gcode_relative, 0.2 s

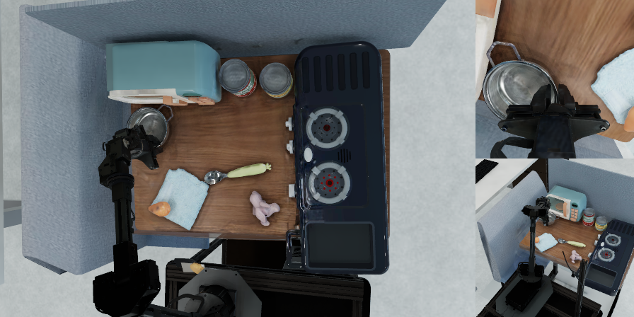R 350 156 25, 0 -1 -100, -89 -45 1, 10. Camera 365 -228 892, -3 21 -98, 6 -97 -22

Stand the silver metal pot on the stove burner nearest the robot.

G91 G1 X-2.3 Y-1.0 Z29.7 A-0.5 B1.0 C0.0 S0.0
